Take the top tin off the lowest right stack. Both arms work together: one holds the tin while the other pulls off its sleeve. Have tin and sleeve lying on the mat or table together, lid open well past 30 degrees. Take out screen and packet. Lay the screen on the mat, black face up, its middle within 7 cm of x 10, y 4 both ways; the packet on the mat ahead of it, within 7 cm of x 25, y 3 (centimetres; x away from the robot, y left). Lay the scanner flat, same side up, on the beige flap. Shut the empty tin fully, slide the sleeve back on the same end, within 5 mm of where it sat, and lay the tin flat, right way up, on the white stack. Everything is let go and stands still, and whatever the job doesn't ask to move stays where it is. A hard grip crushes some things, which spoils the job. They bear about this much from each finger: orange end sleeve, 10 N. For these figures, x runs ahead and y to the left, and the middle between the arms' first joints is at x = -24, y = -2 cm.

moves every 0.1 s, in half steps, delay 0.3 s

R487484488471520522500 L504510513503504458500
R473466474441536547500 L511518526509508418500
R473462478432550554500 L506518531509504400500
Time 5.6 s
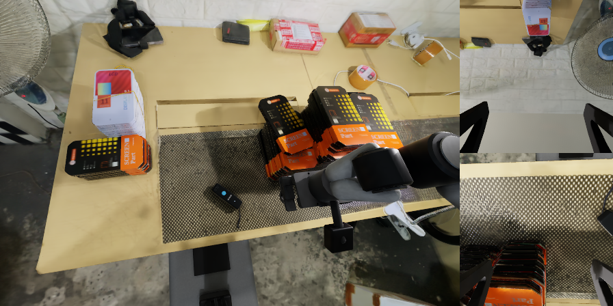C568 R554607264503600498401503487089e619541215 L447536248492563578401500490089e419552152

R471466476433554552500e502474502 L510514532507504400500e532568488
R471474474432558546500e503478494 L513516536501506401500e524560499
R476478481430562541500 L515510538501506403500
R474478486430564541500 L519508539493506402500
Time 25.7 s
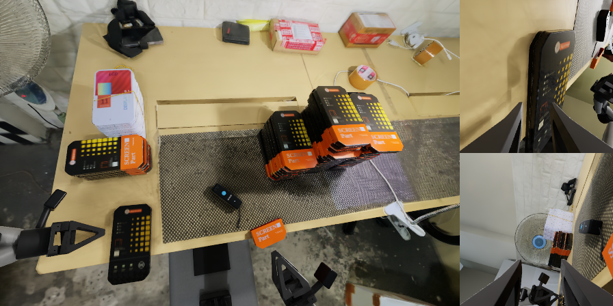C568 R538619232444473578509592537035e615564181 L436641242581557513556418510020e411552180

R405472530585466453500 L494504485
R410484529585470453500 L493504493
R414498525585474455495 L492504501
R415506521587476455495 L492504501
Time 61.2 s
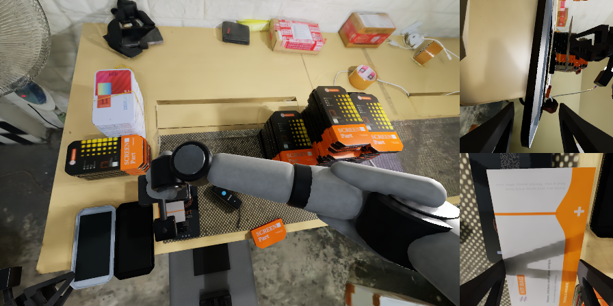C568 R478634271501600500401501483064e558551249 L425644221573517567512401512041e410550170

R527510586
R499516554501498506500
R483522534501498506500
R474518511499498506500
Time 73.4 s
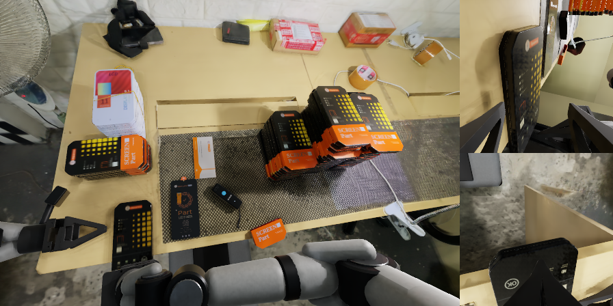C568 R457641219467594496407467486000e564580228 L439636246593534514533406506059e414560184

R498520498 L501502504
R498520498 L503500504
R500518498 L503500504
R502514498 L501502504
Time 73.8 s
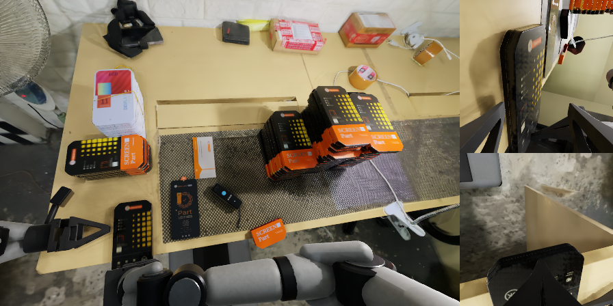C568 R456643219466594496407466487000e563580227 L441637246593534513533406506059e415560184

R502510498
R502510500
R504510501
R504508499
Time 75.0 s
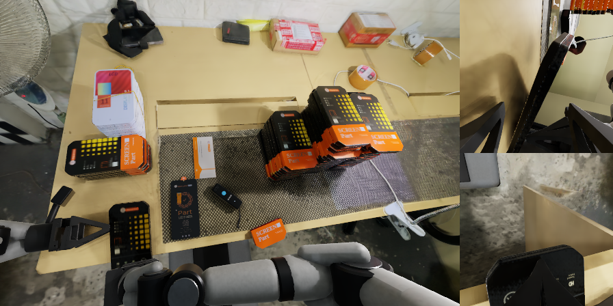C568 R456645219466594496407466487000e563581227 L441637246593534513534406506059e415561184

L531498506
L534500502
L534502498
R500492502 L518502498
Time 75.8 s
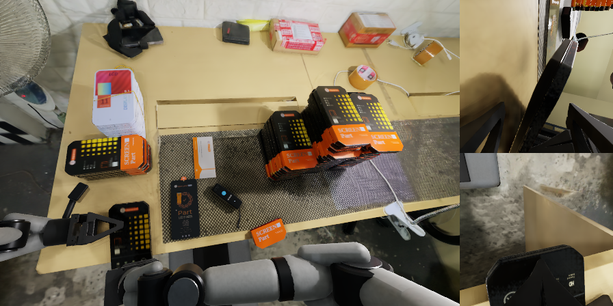C568 R456645219466594496407466487000e563581227 L448639248593534510534406504059e416563185

R507436495 L498496500500500500480
R507426493 L498498500498498500472
R509428493 L498498500498498500484
R507456493 L498498500500500500480
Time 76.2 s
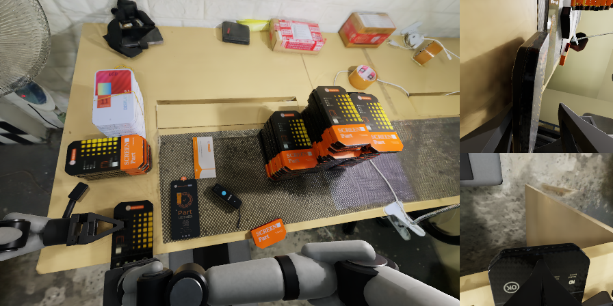C568 R457639220467594497407467486000e564580228 L448638248593534510534406504034e416563185

R501478492 L498500498500500500486
R499492492 L500498500500500500487
R499492492 L500500500500500500487
R497492492
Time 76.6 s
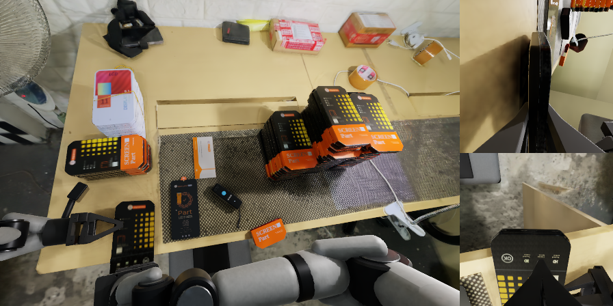C568 R458629220466594497407466486000e567577230 L448638248593534511534406504014e416563185

R497492492
R497494494
R499494496
R499496496
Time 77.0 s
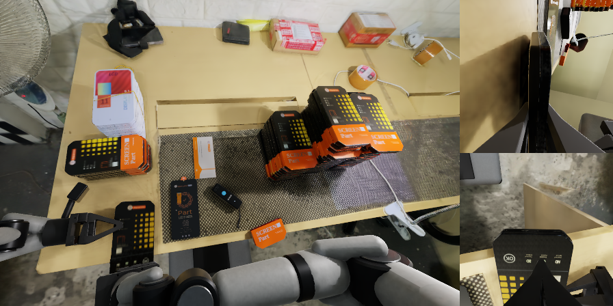C568 R459630220466594497407466487000e567577230 L448638248593534511534406504014e416563185

R499496496
hold
hold
hold
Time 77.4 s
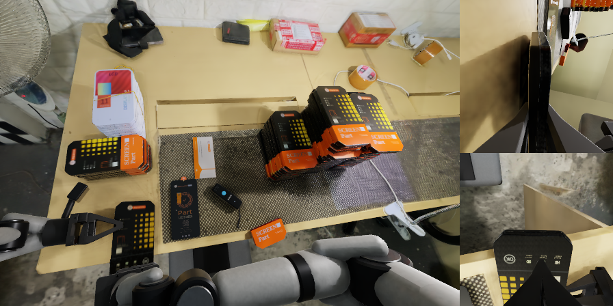C568 R459629219466594496407466486000e568577230 L448638248593534511534406504014e416563185

hold
R528472504459514505500 L500480502
R556446507420526508500 L499460504
R575448530408536510500 L500446514503494496490
R579466512408534512500 L504444519503488492490
R581476500405536516500 L513444522504478484490
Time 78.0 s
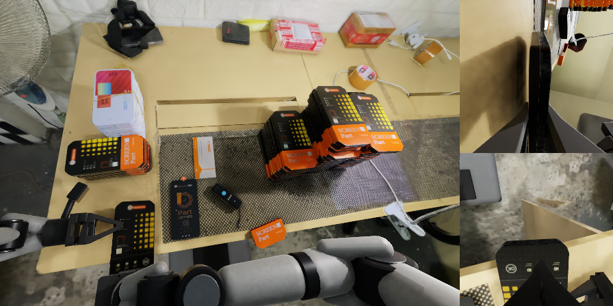C568 R463621220462589474408462505000e574577228 L448635248594533511533406505014e415562183

R577478510409540518500 L521446523505474478490
R581488515411544519500 L529454526505474480490
R581498513411546519500 L534460531502478482490e519538466
R585506515411550519500e559498421 L543468538504482486490e525548481
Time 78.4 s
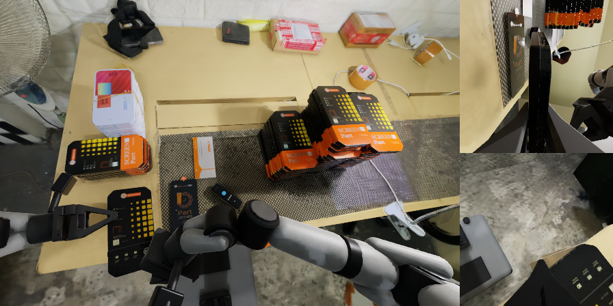C568 R478613223442551437419470551000e590576220 L450621255594523526523403504014e414561179

R585506515413552521500e551496420 L555476541504486486490
R585512513415554521519 L563480545504490488490
R587518513417554521519 L562484548503492492490
R591522516418558524529 L566480553505492493490
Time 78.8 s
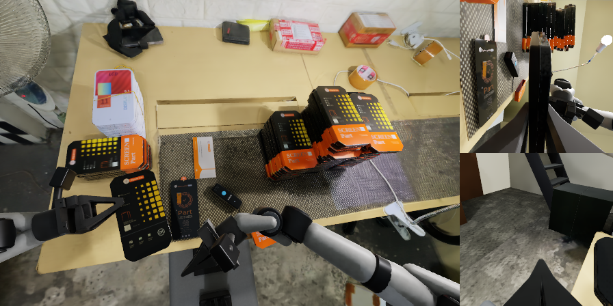C568 R493609226417499444444502583000e602575206 L457615262591514538513401504014e417567175

R593526514420560524516 L565478557505492493490
R596534508422560522509 L566480553503494492490
R598538505422560522500 L568480553503494492490
R597546497424562522500 L563478557505492493490
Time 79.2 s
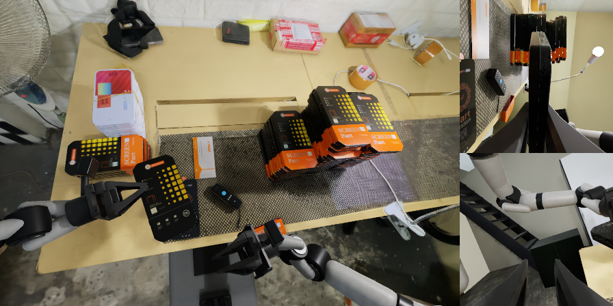C568 R510610230408461493474546585031e609572193 L469613272589510544509400504014e422573178

R596550492426564523500 L565478555505492493490
R601560487427566521500 L566480553503492492490
R603568483427566519500 L566482553503494492490
R589572479436556514500 L563480555503494492490
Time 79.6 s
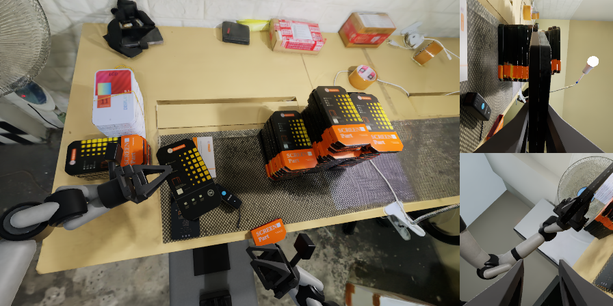C568 R530618233427459555495583556032e613568183 L482610282587506548505400503014e428579183

R576572478446548511500 L561482554503492494490
R544564486471528504500 L540486533
R515556494492508501500e481526491 L519492513
R504556501e475534493
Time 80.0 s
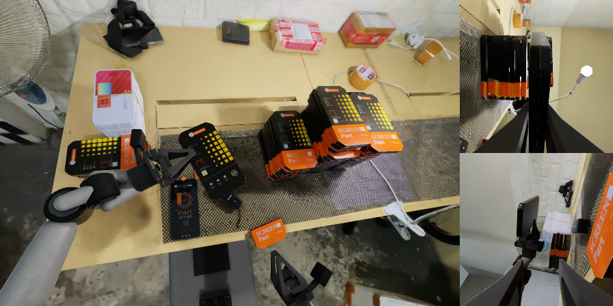C568 R547630231459484590499598518032e614565177 L493607291585501552500400501014e434583188

R503554504
R501532504
R502512502
hold
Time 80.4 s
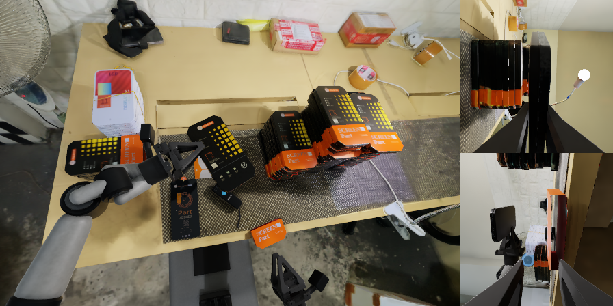C568 R551643229467491594498600508032e611569174 L497606293585499553499400500014e436584191

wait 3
R495498520
R490498533500502498500
R489498537
R490498529
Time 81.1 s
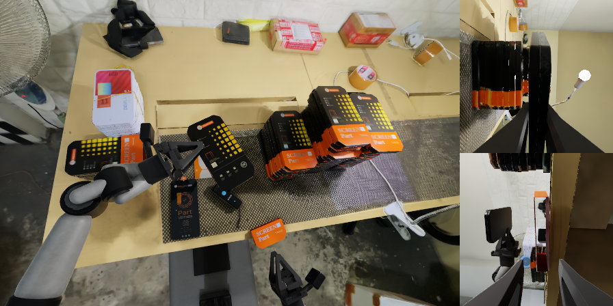C568 R551644229467491594498600509032e609571173 L497606294585500553499400500014e436584191

R491498525
R489498525
R492498517
R495498507
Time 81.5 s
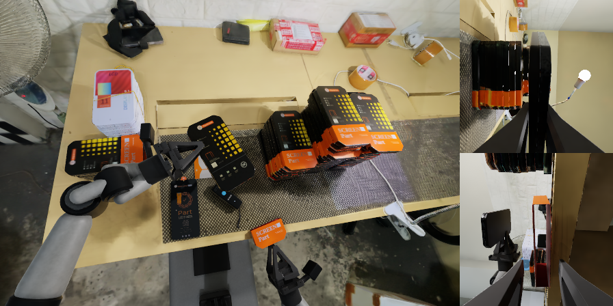C568 R549644236468491594499600509032e609573175 L497606294585500553499400500014e436584191

R498500500498500500495
R498502500498500500495
R498502498498500500495
R500502498498500500495
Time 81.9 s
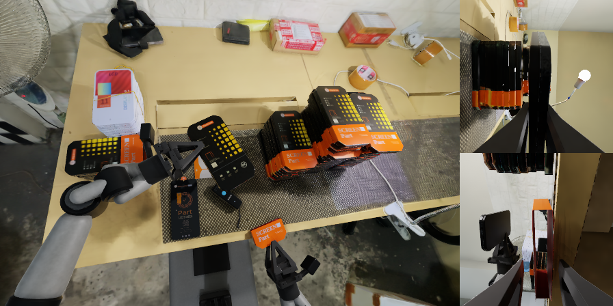C568 R548644238468491594499600509031e608573176 L497606294585500553499400500014e436584191

R500500498500500500495
hold
hold
hold
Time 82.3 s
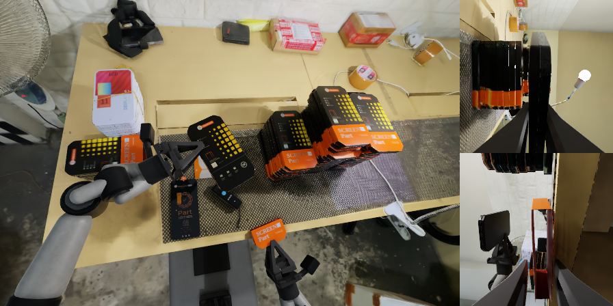C568 R548644238468491594499600509022e608573176 L497606294585500553499400500014e436584191

hold
R500500500500500500495
R500500500500500500495
hold
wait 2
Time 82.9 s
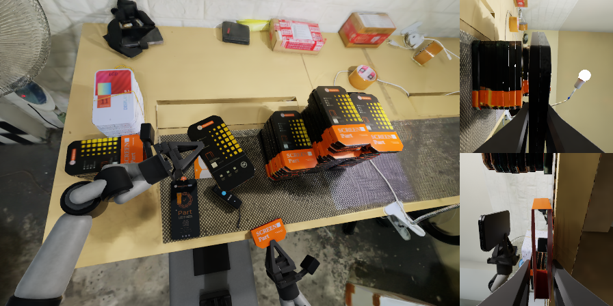C568 R548644238468491594499600509018e608573176 L497606294585500553499400500014e436584191

hold
R500500500500500500495
R500500500500500500495
hold
R500500500500500500508
hold
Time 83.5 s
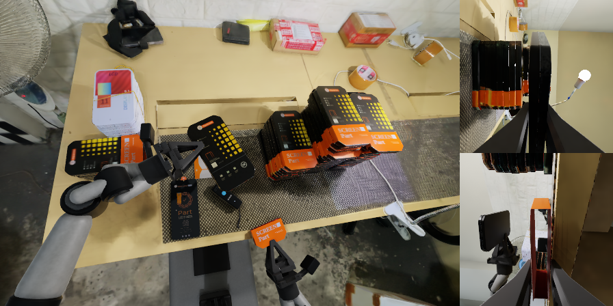C568 R548644238468491594499600509017e608573176 L497606294585500553499400500014e436584191

hold
hold
hold
hold
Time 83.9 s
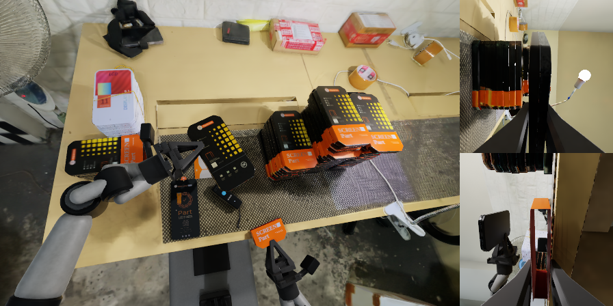C568 R548644238468491594498600509017e609572176 L497606294585500553499400500014e436584191

R500474498
R501448496
R487426506492494497500
R478424515483490492500
R461410535477484489500
R457400553476480487500
R452398556475480489500
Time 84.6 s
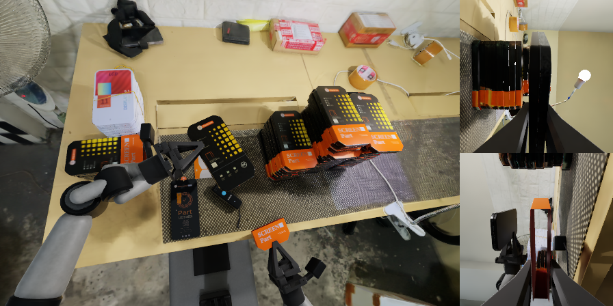C568 R544631238465498594500600503017e614564181 L497606294585500553499400500014e436584191

R455402553476480487500
R460420547479484489500
R464426556485486488500e494418564
R470442563499490494500
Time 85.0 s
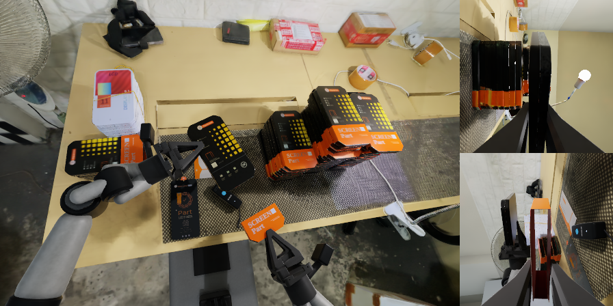C568 R534612246454518587507598483017e620548194 L497606294585500553499400500014e436584191

R473470551
R480500532
R481506526e489514523
R490506517e491502519
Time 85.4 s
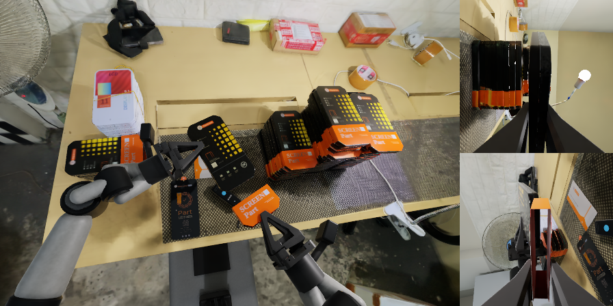C568 R528601256450525583514597479017e619538203 L497606294585500553499400500014e436584191

R495498509
R501498506
R501504504
R504504503
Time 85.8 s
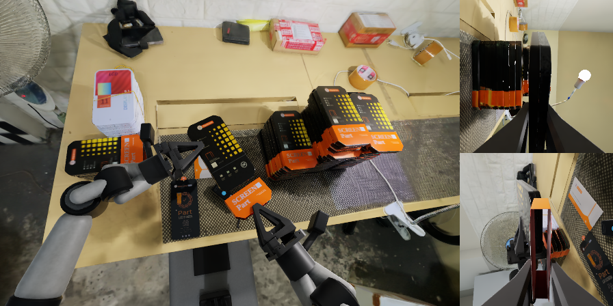C568 R525602258449526582514597478017e618540206 L497606294585500553499400500014e436584191

R502504502
hold
hold
hold
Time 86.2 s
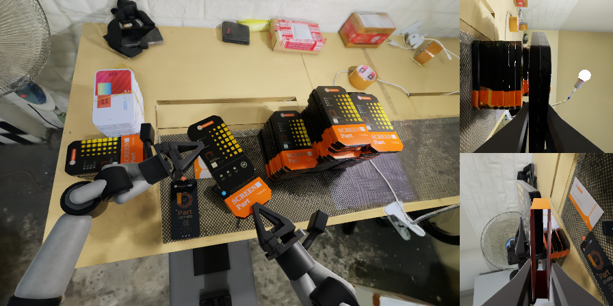C568 R525603258449526582514596478017e618540206 L497606294585500553499400500014e436584191

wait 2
R499496504498504500500
R499494506498508500500
R492494511
R486498514
R489500511
R493504505502500500500
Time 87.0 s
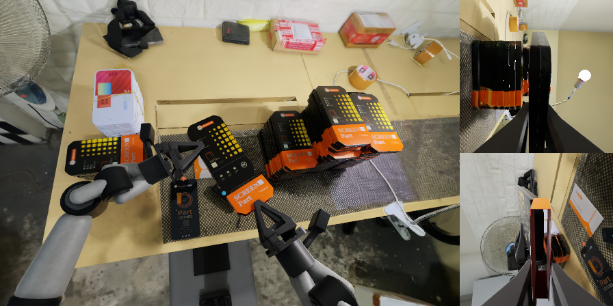C568 R526603260452527584514596477017e617542206 L497606294585500553499400500014e436584191

R496510499
R498510500502498500500e495502507
R496510501511498508500e496512503
R496512501521500513500
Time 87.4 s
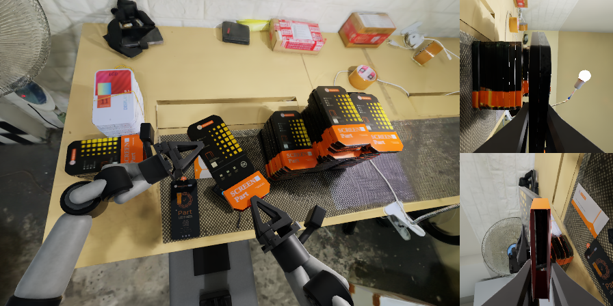C568 R524603262452526584513597478017e616544207 L497606294585500553499400500014e436584191

R492512503524500515500
R487510504522498517500
R485508510518498514500
R484504514513498510500
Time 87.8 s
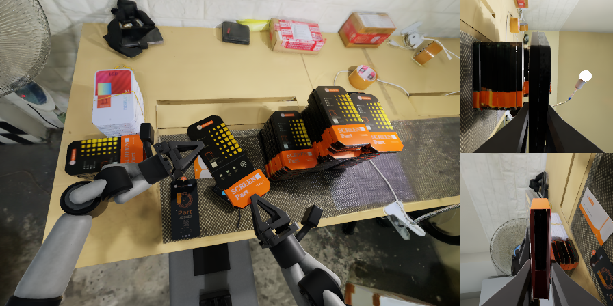C568 R525605264452512587507599491017e615549207 L496606294584500554500400500014e436584191

R489500511507500505500
R494498503
R496496499
R496494499
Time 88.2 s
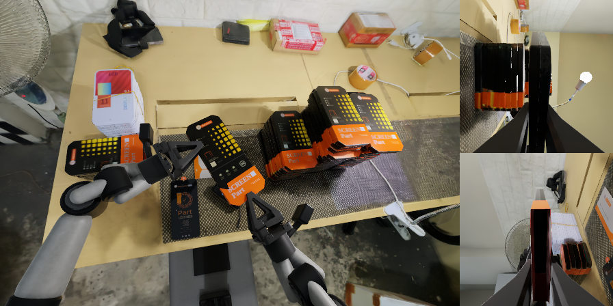C568 R523606265451501587501600500017e614554206 L496607294584500554500400501014e436584191

R496494499
R496494499
R496496499
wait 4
R492498515
R482498528
R479500534
R481500536
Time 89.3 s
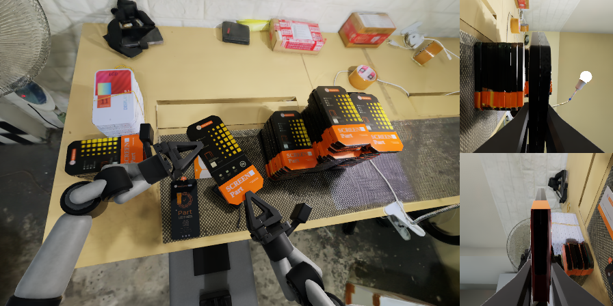C568 R522606266451499587500600501017e613556207 L496606294584500554500400501014e436584191

R486500528
R489502523e495518493
R494502513e499514490
R499504504
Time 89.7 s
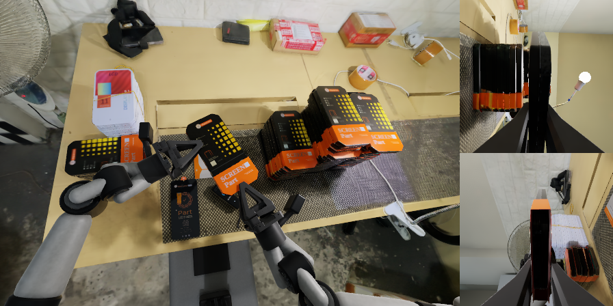C568 R518606272451498587500600502017e611559208 L496606295584500554500400500014e436584191

R501504496
R501504496
R501504496
R500504498
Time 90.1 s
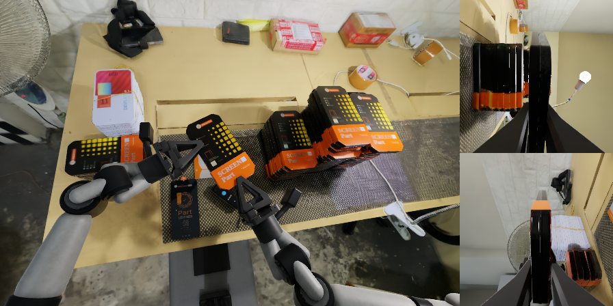C568 R517606274450498587500600502017e610561208 L496606294584500554500400500014e436584191

hold
hold
R500502498498500500540
R500502498498498500540
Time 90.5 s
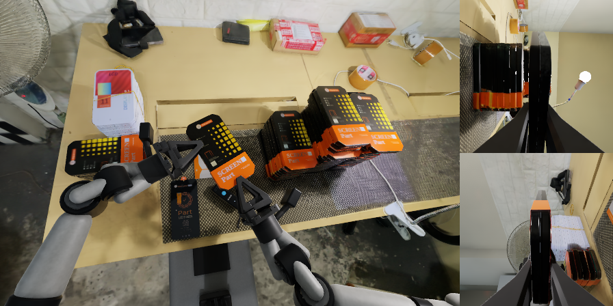C568 R517606274450499587500600501017e610561208 L496606294584500554500400500014e436584191

R500500498500500500532
R502502500500500500512
hold
hold
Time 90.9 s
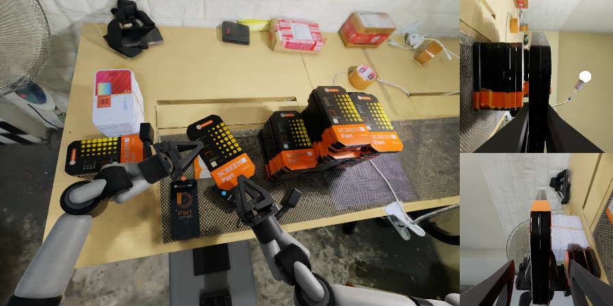C568 R517606274450499587500600501052e610561208 L496606294584500554500400500014e436584191

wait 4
L481500524
L464500548
L430484555502488500490
L413462549506478499490
